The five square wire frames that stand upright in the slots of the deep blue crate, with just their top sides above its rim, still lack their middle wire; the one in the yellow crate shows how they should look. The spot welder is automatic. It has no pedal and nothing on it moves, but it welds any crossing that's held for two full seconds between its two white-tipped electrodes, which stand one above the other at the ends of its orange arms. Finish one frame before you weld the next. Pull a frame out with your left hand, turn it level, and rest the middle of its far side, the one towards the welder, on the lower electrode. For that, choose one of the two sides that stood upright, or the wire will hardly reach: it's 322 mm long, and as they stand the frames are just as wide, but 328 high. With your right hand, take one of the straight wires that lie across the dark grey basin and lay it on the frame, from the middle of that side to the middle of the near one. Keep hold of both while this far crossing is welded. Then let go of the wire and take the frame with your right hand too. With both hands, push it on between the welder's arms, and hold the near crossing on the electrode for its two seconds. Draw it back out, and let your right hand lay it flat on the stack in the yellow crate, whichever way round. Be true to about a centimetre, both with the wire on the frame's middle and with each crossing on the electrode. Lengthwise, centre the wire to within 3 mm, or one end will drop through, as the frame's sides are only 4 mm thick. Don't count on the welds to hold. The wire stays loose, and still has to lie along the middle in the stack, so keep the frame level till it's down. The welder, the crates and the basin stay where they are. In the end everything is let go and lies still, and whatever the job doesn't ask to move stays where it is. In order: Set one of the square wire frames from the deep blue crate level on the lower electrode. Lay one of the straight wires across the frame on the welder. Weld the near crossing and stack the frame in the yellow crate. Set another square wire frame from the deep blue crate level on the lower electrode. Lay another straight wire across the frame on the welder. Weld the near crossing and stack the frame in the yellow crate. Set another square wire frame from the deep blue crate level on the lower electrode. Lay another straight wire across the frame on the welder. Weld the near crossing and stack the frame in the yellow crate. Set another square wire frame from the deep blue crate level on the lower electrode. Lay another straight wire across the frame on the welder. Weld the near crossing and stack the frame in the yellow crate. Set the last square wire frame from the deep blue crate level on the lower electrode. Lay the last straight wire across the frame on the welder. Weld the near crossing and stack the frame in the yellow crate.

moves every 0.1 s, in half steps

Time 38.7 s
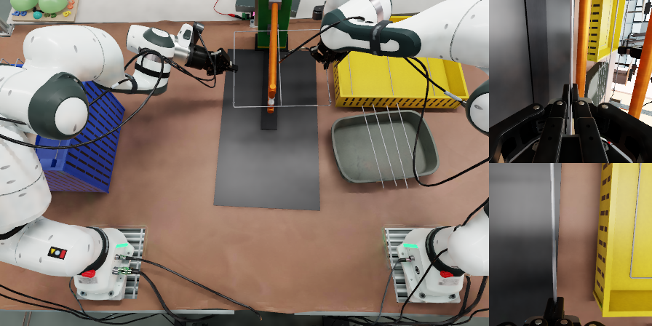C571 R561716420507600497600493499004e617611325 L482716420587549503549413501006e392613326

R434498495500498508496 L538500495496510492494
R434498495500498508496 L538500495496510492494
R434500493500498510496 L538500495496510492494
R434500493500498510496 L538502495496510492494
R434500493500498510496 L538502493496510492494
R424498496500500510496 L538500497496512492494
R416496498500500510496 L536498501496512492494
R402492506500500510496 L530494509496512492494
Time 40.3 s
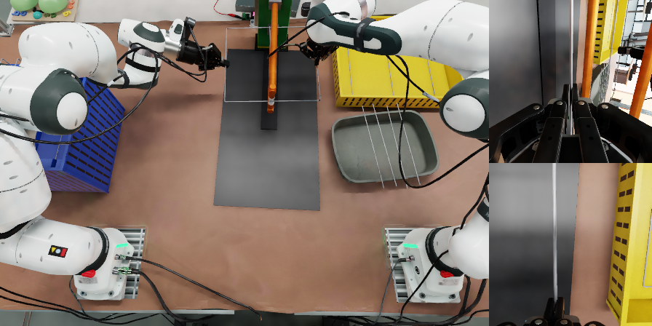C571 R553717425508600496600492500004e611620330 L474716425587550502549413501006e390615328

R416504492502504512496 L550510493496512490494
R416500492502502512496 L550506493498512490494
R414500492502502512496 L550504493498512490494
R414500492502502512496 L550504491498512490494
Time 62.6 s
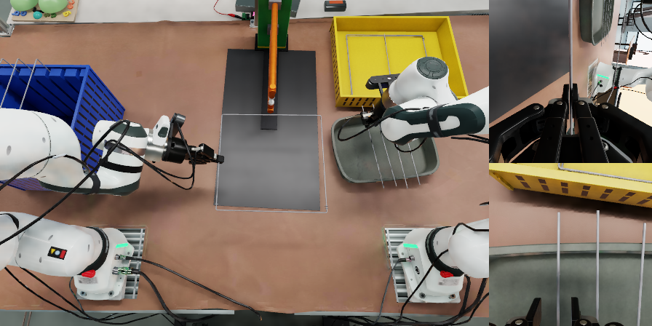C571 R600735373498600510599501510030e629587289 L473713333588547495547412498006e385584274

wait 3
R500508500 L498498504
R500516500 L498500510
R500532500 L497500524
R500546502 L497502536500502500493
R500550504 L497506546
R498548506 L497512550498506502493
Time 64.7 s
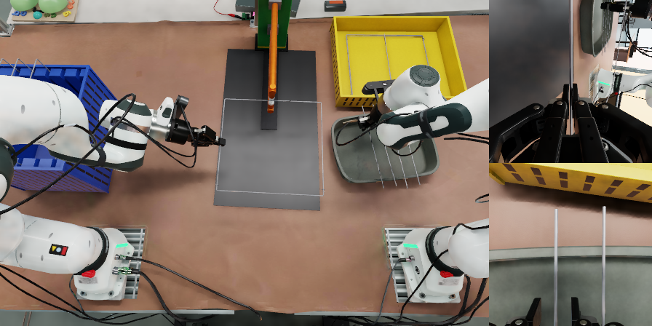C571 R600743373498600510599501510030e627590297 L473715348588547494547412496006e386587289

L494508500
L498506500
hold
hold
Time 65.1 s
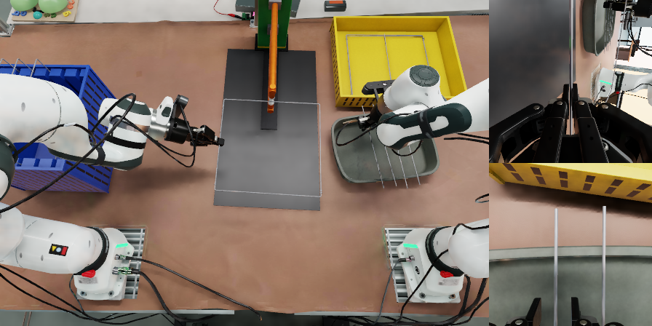C571 R600743373498600510599501510030e627590297 L472716348588548493548412496006e386588289

hold
hold
hold
hold
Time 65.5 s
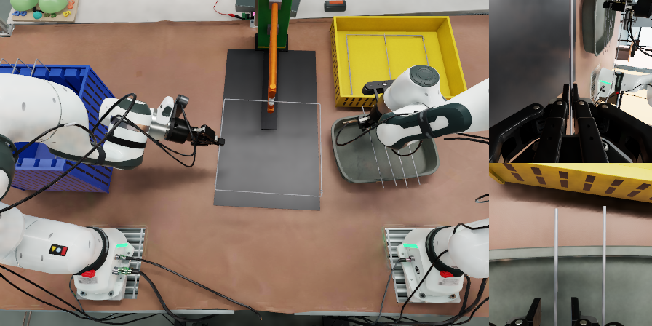C571 R600743373498600510599501510030e627590297 L472716348588548492548412496006e386588290

hold
hold
hold
hold
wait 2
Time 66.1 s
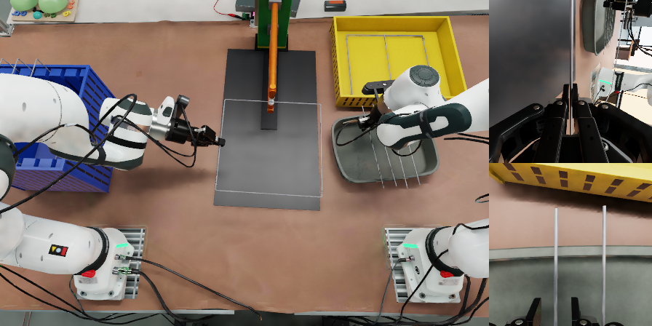C571 R600743373498600510599501510030e627590297 L473716348587548492548412496006e386588290

R500498498500500500470
R500498498500500500470
R500498498500500500472
R500498500500500500490
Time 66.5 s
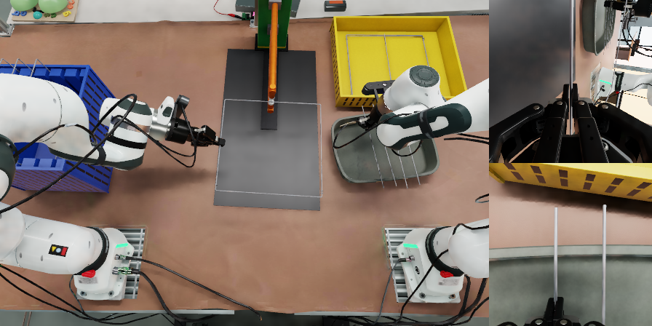C571 R600743373498600510599501510004e627590297 L473716348587548492548412496006e386588290

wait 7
R500488500
R500480500
R500454500
R502430496
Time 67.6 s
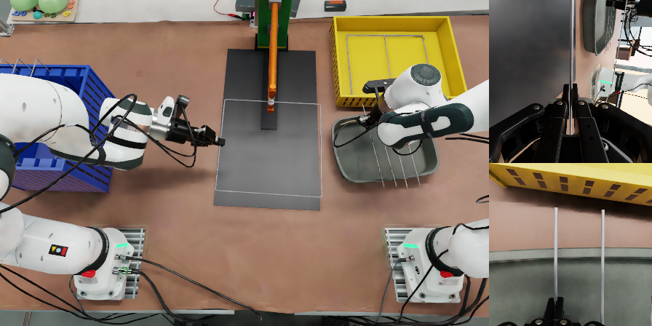C571 R600740374498599510599500510004e628589294 L472716348587548492548412496006e386588290

R494398490
R486372486498502500497
R457364471498504500497
R429368458496508502497
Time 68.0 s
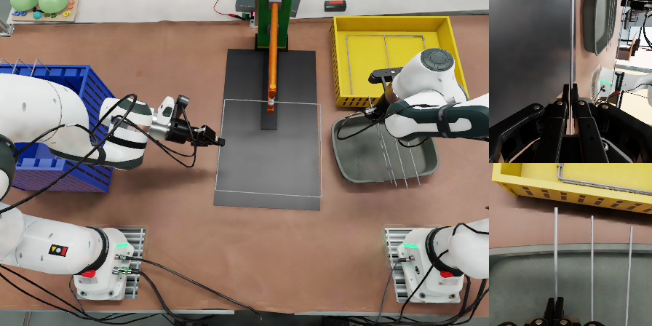C571 R599724373501599511600498509004e631585280 L472716348587548492548412496006e386588290

R389382440496514504497
R362398427494516504497
R344416427492516504497
R334426428492516504497
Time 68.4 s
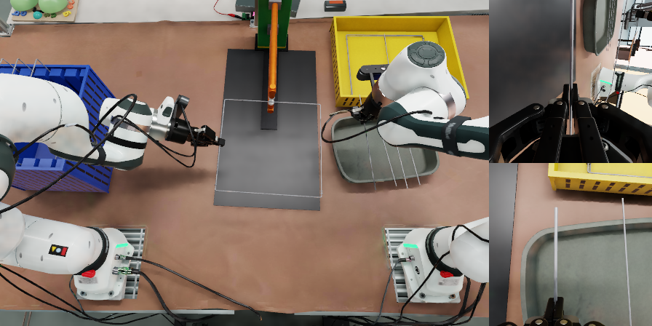C571 R581709362501599511600498502004e633584267 L472716348587548492548412496006e386588290

R325442442492514504497
R321452452492512504497
R315470464490508504497
R309486474490506504497
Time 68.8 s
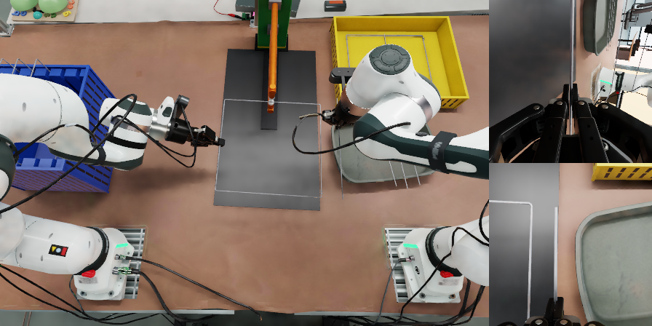C571 R557700354501599512600499496004e630584266 L472716348587548492548412496006e386588290

R302506486488502504497
R300518494488500502497
R308526502488500500497
R316528506490500500497
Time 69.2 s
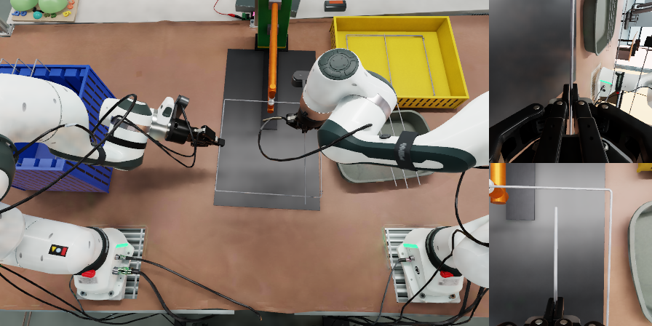C571 R532699351500599512600501495004e621586277 L472716348587548492548412496006e386588290

R342540513490500500497
R366550517490500500497
R403566526490500498497
R431578531492498498497
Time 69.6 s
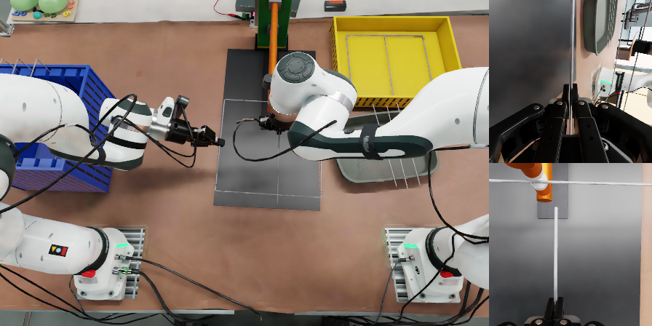C571 R515705353500599511600501495004e612591290 L472716348587548492548412496006e386588290

R455570529492498498497
R467558525494500500497
R474536519
R476520511
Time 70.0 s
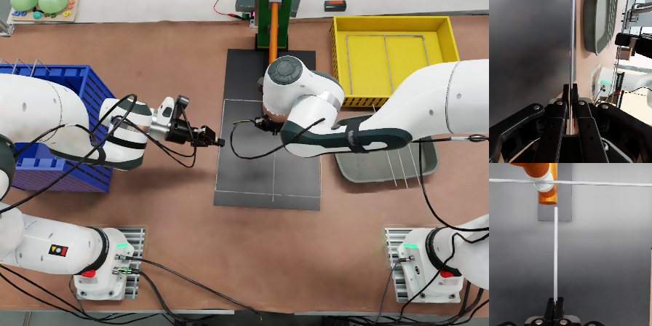C571 R514712356501600509600499494004e608595296 L472716348587548492548412496006e386588290

R478510508
R478508506
R478508506
R480510504
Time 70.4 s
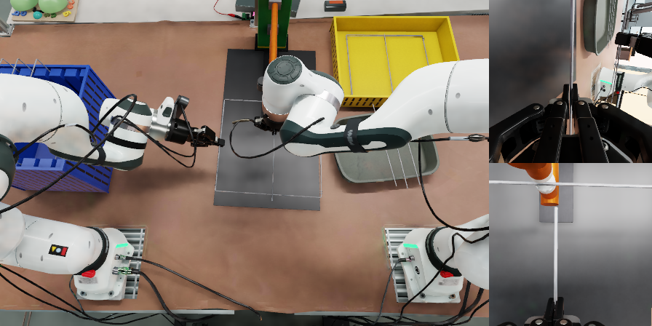C571 R513712356501600509600500494004e608595296 L472716348587548492548412496006e386588290

R482510504
R486510504
R490508502
R496504500
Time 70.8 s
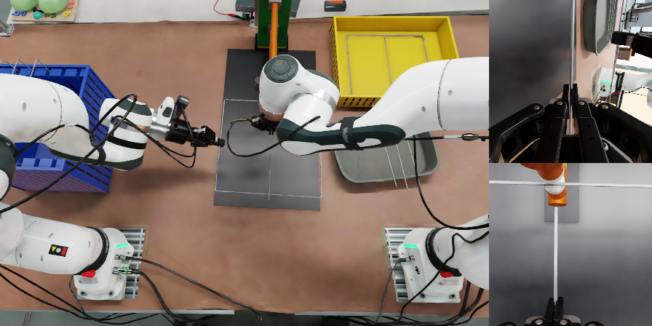C571 R511714357500600508600500494004e606596298 L472716348587548492548412496006e386588290

hold
R502496498
R504494496
R504494496
R506496496
R506496496
R506496498
R504496498
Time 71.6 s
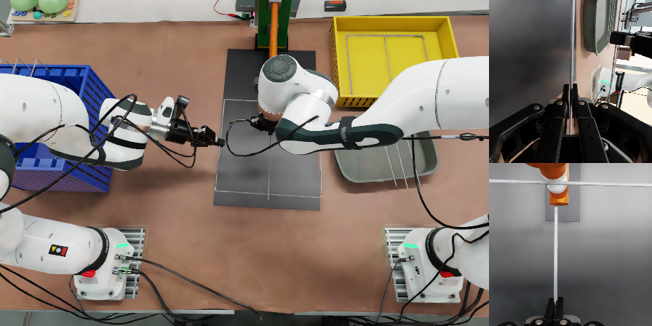C571 R510714357500600508600500494004e606597299 L472716348587548492548412496006e386588290

R504496498
R504496498
R504496500
R504498500
R504500500
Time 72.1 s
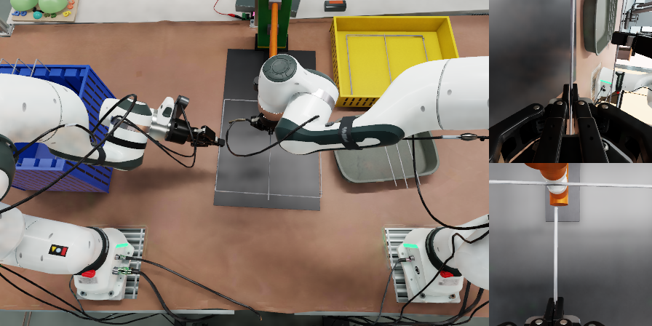C571 R510713357500600508600500494004e606596298 L472716348587548492548412496006e386588290

R504502498
R504502498
R504502498
R504504506
R504504512
R503504526502500502497
R503506540504502504497
R501510540504502504497
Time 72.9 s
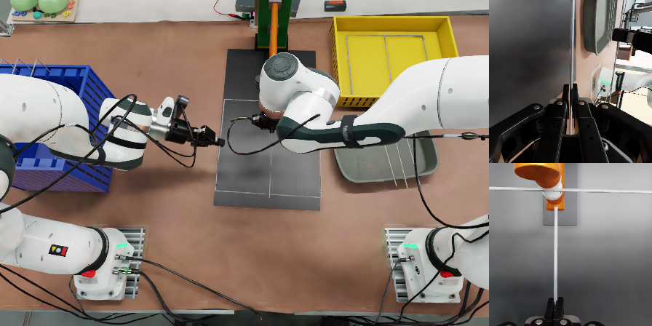C571 R512713359501600509600500494004e606596299 L472716348587548492548412496006e386588289

R497516536504500504497
R493516524
R490516516
R488516512
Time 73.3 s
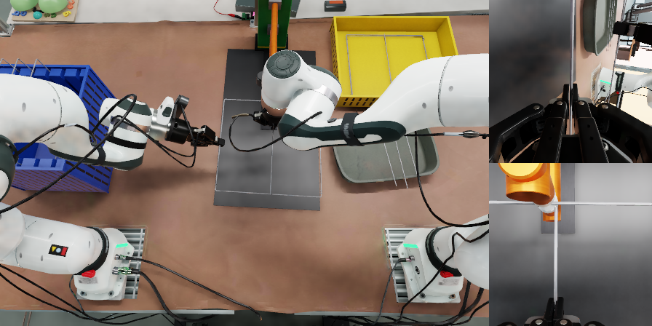C571 R512713361501599510600500493004e606597299 L472716348587548492548412496006e386588289

R488516512
R488516512
R490514510
R492510508
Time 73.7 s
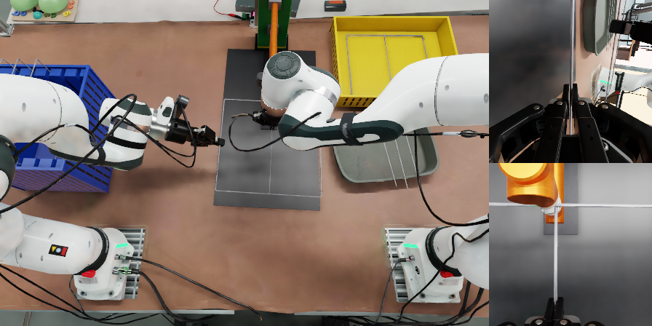C571 R512715362499599510600501494004e606597300 L472716348587548492548412496006e386588289

R494504506
R494498504
R496494502
R496494502
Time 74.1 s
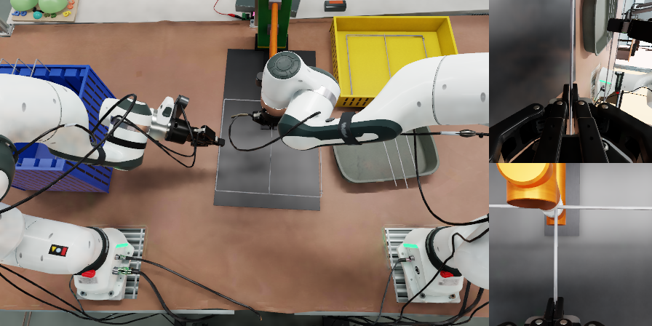C571 R511716363499599510600502494004e606598301 L472716348587548492548412496006e386588289

R498496500
hold
hold
hold
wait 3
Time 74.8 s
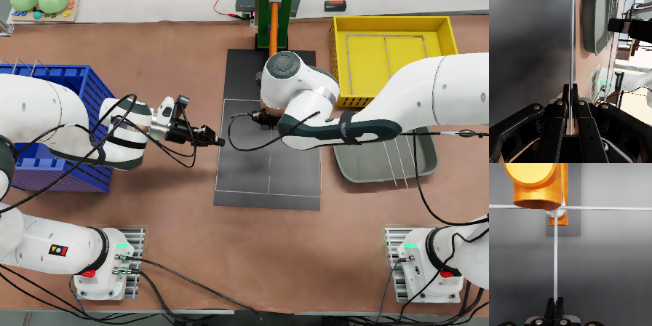C571 R511715363499599511600502494004e606598301 L472716348587548492548412496006e386588289

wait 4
R498504500
R498508502
R498508502
R498506502
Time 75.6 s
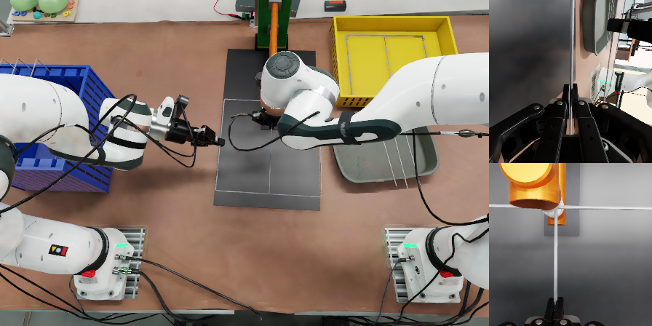C571 R511716363499599510600501494004e605598301 L472716348587548492548412496006e386588289

R498504502
hold
hold
hold
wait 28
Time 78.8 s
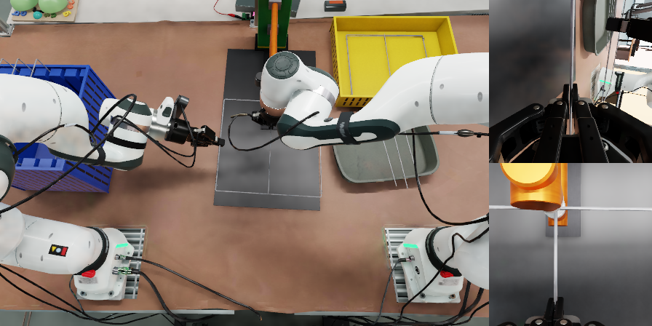C571 R511716363499599510600502494004e605598301 L472716348587548492548412496006e386588289

R502500500500500502532
R502500500500500502532
R502500500500500500531
R502500498500500500517
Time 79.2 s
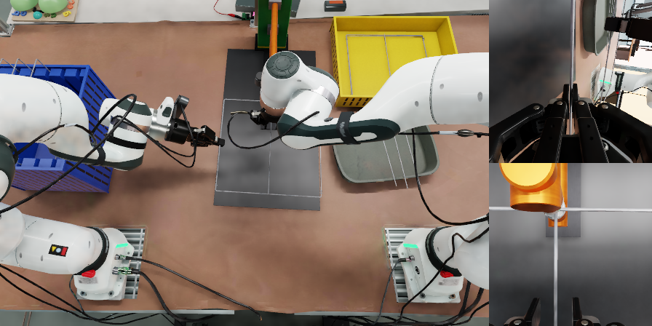C571 R511716363499599510600502494034e605598301 L472716348587548492548412496006e386588289

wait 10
R500490496
R500480496
R502458488
R504434482
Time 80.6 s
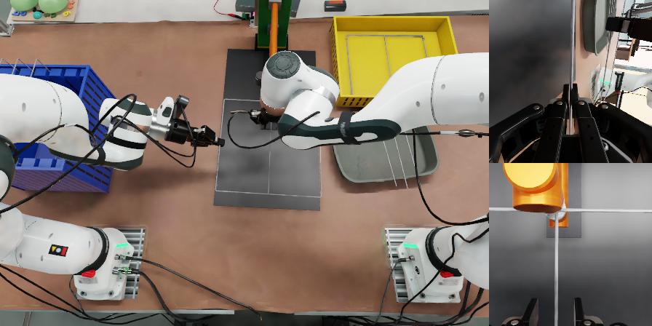C571 R511716363498599511600502494035e605598301 L472716348587548492548412496006e386588289

R523430470496500500500
R543432459494500500500
R577456448490500498500
R609478440488498498500
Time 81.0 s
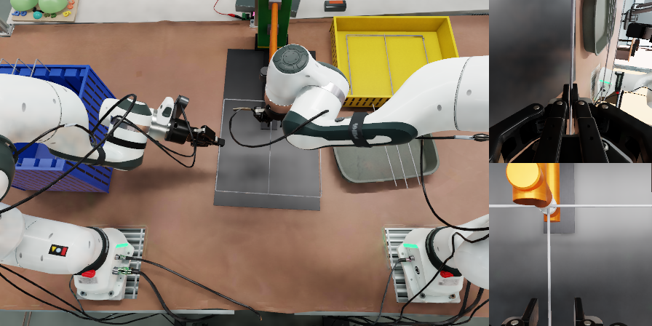C571 R515707359499599511600502492035e610593294 L472716348587548492548412496006e386588289

R638492431486496498500
R652498427486496498500
R650498427488496500500
R644496429490496502500
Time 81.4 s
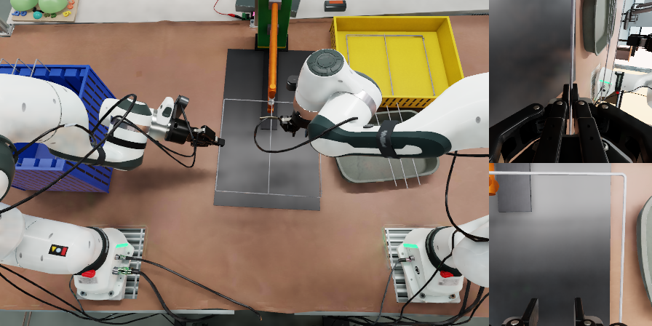C571 R535708351501600504600499493035e619587283 L472716348587548492548412496006e386588289

R617508441492496504500
R595522452494496504500
R561538467496496504500
R534552479496496504500
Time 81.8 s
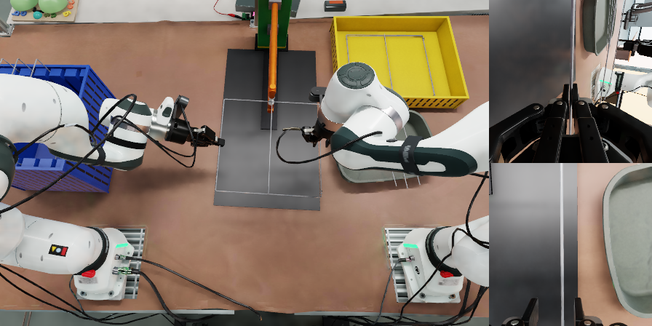C571 R549713344502600502600498493035e624585273 L472716348587548492548412496006e386588289

R512546488496496506500
R502538496496496506500
R494524502494496504500
R492512504494496504500
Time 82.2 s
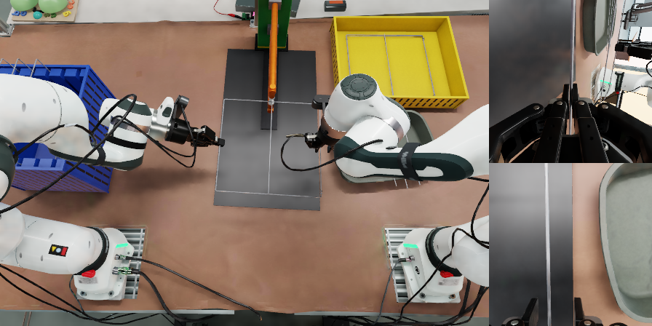C571 R552718342502600502600498493035e624585274 L472716348587548492548412496006e386588289

R490506506496496504500
R490502508496496504500
R490500506496496504500
R490500506496496504500
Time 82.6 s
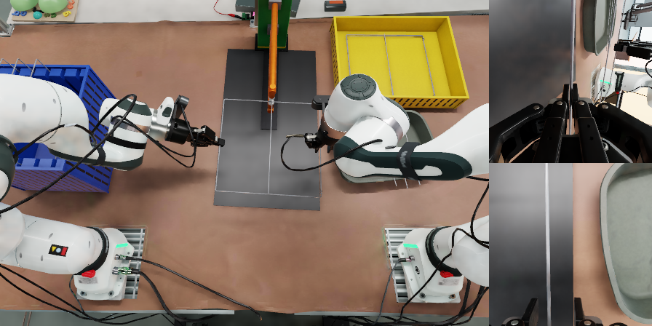C571 R552718343501600502600499493035e624585275 L472716348587548492548412496006e386588289

R490500506496498504500
R490500504
R492500504
R492500502
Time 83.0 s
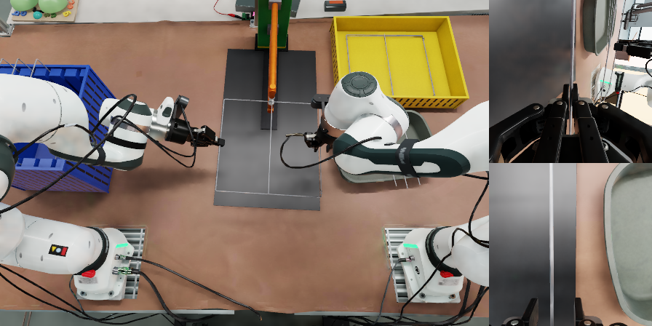C571 R551719343500600500600500494035e624585275 L472716348587548492548412496006e386588289

R496500500
hold
hold
hold
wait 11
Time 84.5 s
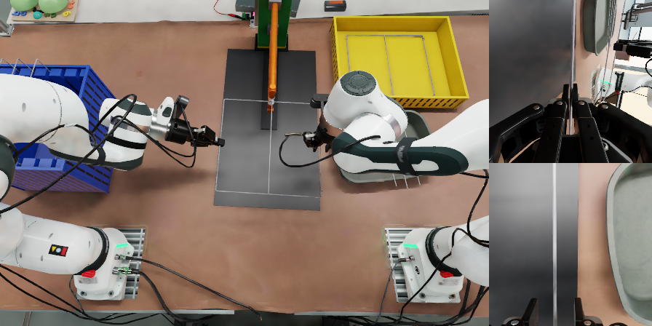C571 R550719343500600500600500494035e623585276 L472716348587548492548412496006e386588289

R500498498500500500465
R500498500500500500465
R500496500500500500467
R500496500500500500484
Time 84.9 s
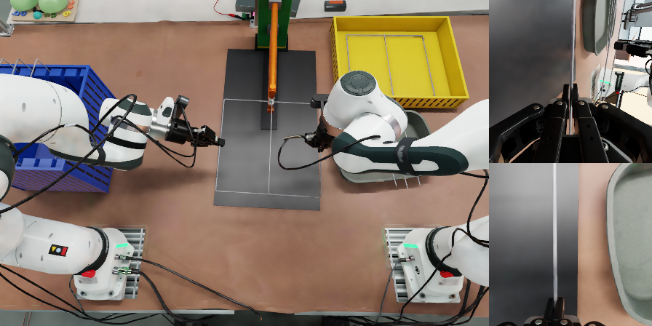C571 R550719343500600500600500494004e623585276 L472716348587548492548412496006e386588289

hold
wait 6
R498496502 L512498500
R496494502 L524498501498500498493
R502486506498498498496 L546496503496500496493
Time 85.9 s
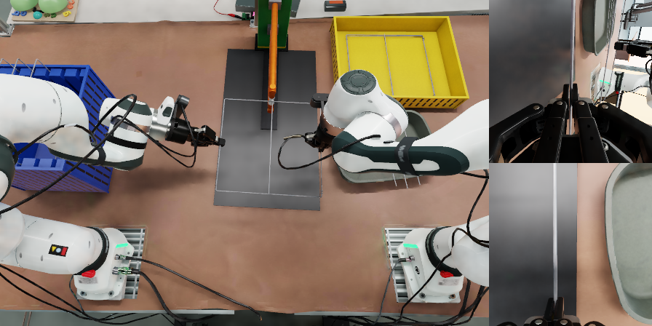C571 R551718343500600499600500494004e624585276 L473716348587548492548412496006e386588289

R508480512496498496496 L566494505494498496493
R515476526496498496496 L576492520494498494493
R519476540496496496496 L581494532494498494493
R511482564 L575498554494500492493
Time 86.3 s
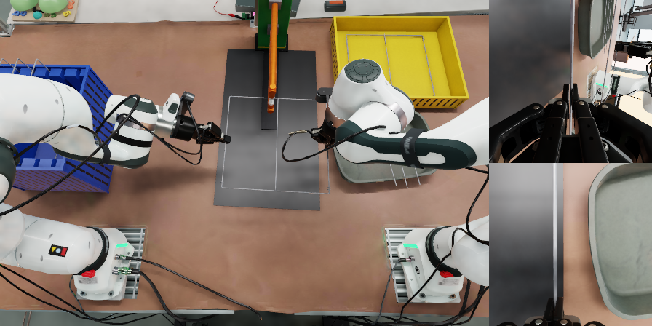C571 R555715345503600496600496494004e625585275 L477713350588548493548412498006e387588289

R500490584 L566506571494500492493
R490500608 L558514595496500494493
R479510630 L552520613496502496493
R469518647502494502496 L543524629496502496493
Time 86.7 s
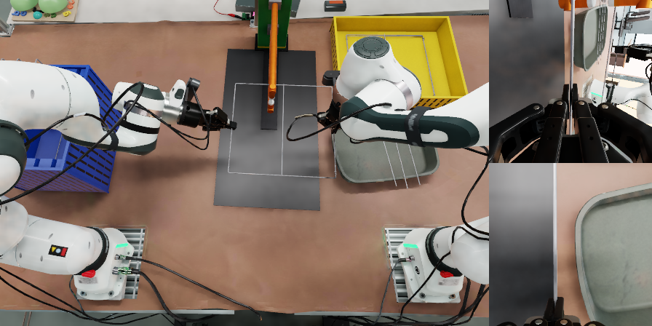C571 R560711358504600496600496494004e625586280 L482711363588546495546411499006e388591297

R463524659500494502496 L541528639496502496493
R456526665500494502496 L539532643496502496493
R454528667500494502496 L539532645496504496493
R450530667500494502496 L539532643496504496493
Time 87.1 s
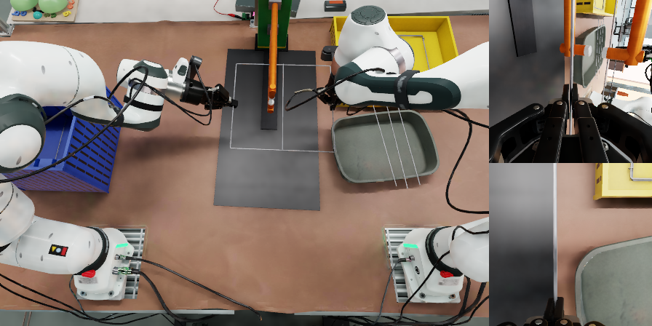C571 R561711377504600496600496495004e621589292 L483711381588546497546411499006e388596307

R446530667500494502496 L539532641496504496493
R442530663502492500496 L539534635496504496494
R441530659502492502496 L539534631496506494493
R437532643502492502496 L539532615496506494493
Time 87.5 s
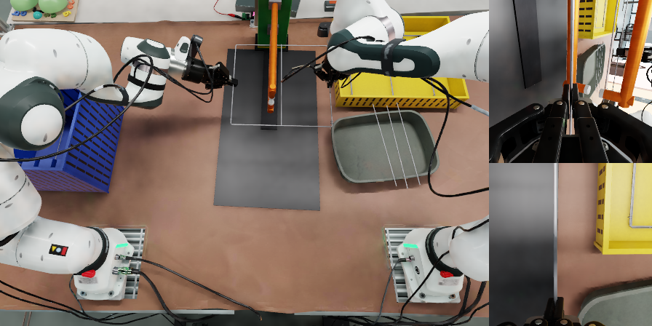C571 R560711400504600495600495497004e617598309 L482711404588547499547412500006e389605318

R437532629502494502496 L540532603496508494493
R438532609502494502496 L540532581496508494493
R438532591502494504496 L543530565498508494493
R440532569502494504496 L543530541498508494493
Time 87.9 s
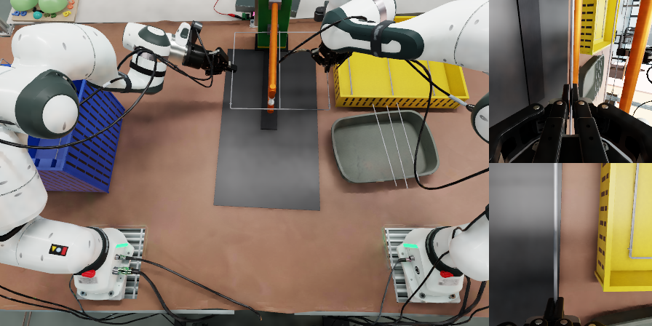C571 R560711413505600495600495497004e614606318 L481712417588547500547412500006e389611325

R443532551502494504496 L545528525496508494494
R443532535502496504496 L546526507496510494493
R443530523504496504496 L546524497496510494493
R442530517504496506496 L546524491496510494493
